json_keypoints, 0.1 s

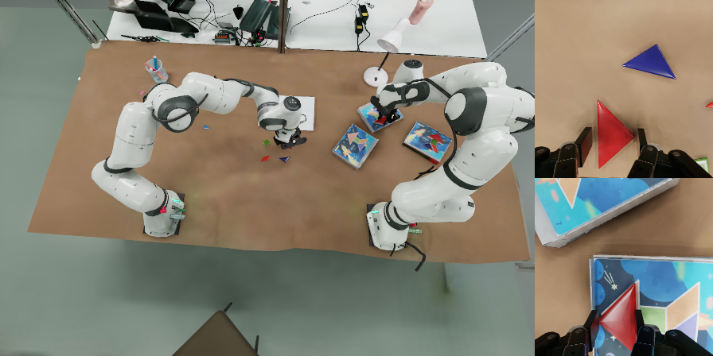R 507 -547 41, -14 -8 -99, 84 52 -16, 40. L 360 -43 14, 0 0 -100, -41 91 0, 51. Camera -209 18 1172, 31 2 -95, 6 -100 0
{"right": {"points": [523.4, -536.4, 159.7, 481.5, -562.2, 46.3, 531.7, -530.9, 36.4]}, "left": {"points": [360.4, -43.3, 134.2, 345.7, -10.5, 14.4, 374.9, -75.3, 14.1]}}

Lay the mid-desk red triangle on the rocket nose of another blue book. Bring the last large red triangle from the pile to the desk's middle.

{"right": {"points": [523.3, -536.3, 159.9, 476.7, -565.1, 47.3, 536.4, -527.9, 35.7]}, "left": {"points": [360.9, -42.7, 145.1, 346.0, -10.0, 25.2, 375.3, -74.8, 25.0]}}
